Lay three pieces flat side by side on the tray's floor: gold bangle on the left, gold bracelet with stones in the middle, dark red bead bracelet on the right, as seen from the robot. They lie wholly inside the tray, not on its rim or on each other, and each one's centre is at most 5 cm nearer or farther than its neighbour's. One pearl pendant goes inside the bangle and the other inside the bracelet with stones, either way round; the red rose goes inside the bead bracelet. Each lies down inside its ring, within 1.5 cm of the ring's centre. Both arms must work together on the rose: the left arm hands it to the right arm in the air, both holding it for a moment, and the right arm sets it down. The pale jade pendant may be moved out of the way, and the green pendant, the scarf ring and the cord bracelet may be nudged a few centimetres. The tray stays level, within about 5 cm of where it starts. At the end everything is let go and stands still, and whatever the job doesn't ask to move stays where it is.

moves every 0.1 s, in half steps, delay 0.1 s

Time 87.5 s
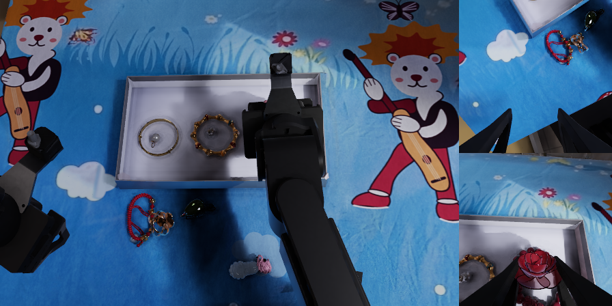C565 R509662341497563578600499505037e541630232 L438647291514597521584500446052e369576243

hold
R500512500
R500522502
R502528500
R500526498
R496520498
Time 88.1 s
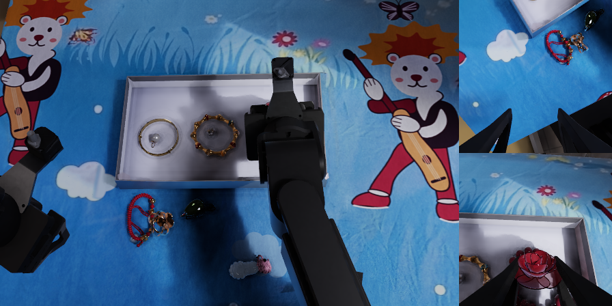C565 R510665341497562578600499505037e541630232 L438647291514597521584500446052e369576243

R496518498
R494514498
R492514498
R492516498e502492508
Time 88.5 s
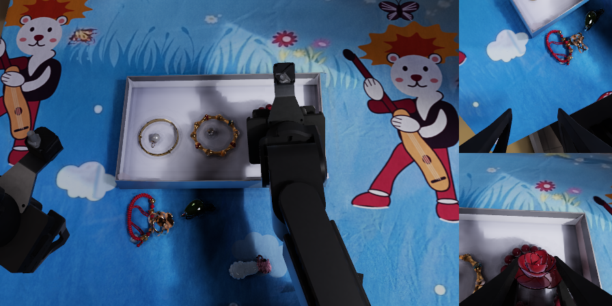C565 R511667341498562578600498504037e541630233 L438647291514597521584500446052e369576243

R490514499e502492508
R498508500
R506506502
R506504500498502500518
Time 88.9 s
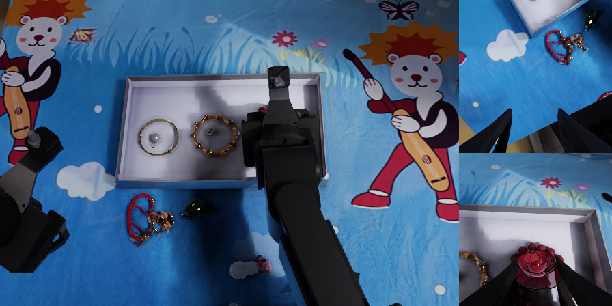C565 R508669341496562578600500506037e541629233 L438647291514597521584500446052e369576243

R506502500498502500518
R504502500500500500511
R502506498
R504506498
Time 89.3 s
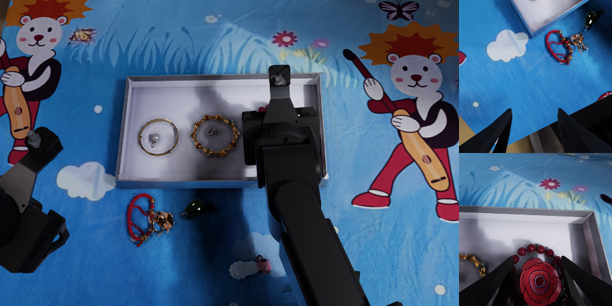C565 R509669341496562578600500505054e541629234 L438647291514597521584500446052e369576243

R502506498
R502506498
R502506498
R502504498
R502506498
hold
R502504498
hold
